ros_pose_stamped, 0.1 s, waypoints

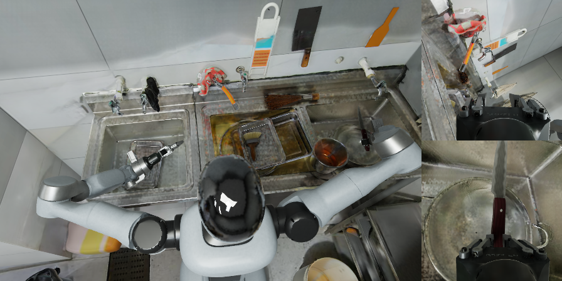R 416 -811 151, 39 -32 -86, -8 -94 32, 16. L 448 142 293, 40 -90 19, -47 -3 88, 44. Camera -164 44 1263, 53 -4 -85, -10 -99 -2
right_pose: {position: {x: 0.4165, y: -0.8111, z: 0.1509}, orientation: {x: 0.965, y: -0.009, z: 0.204, w: 0.166}}
right_gripper: {position: 0.0165}
left_pose: {position: {x: 0.4477, y: 0.1421, z: 0.2928}, orientation: {x: 0.636, y: -0.011, z: 0.329, w: 0.698}}
left_gripper: {position: 0.0443}

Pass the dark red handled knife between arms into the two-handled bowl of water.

right_pose: {position: {x: 0.4165, y: -0.8122, z: 0.1400}, orientation: {x: 0.966, y: -0.009, z: 0.202, w: 0.159}}
right_gripper: {position: 0.0000}
left_pose: {position: {x: 0.4483, y: 0.1423, z: 0.2934}, orientation: {x: 0.641, y: -0.011, z: 0.327, w: 0.695}}
left_gripper: {position: 0.0453}
